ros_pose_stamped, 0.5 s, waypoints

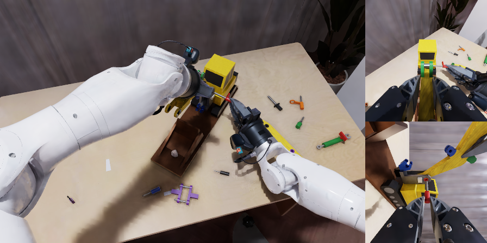R 544 -206 125, 96 27 1, 0 -2 100, 11. L 559 -88 218, 46 -46 -76, -69 -73 2, 20. Camera 84 62 819, 52 -12 -84, -23 -97 0
right_pose: {position: {x: 0.5437, y: -0.2060, z: 0.1247}, orientation: {x: 0.432, y: 0.556, z: 0.569, w: 0.425}}
right_gripper: {position: 0.0112}
left_pose: {position: {x: 0.5591, y: -0.0877, z: 0.2182}, orientation: {x: 0.874, y: -0.344, z: 0.315, w: 0.137}}
left_gripper: {position: 0.0200}

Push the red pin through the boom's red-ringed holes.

right_pose: {position: {x: 0.5477, y: -0.2016, z: 0.1238}, orientation: {x: 0.436, y: 0.556, z: 0.569, w: 0.422}}
right_gripper: {position: 0.0000}
left_pose: {position: {x: 0.5597, y: -0.0885, z: 0.2189}, orientation: {x: 0.874, y: -0.344, z: 0.316, w: 0.137}}
left_gripper: {position: 0.0000}
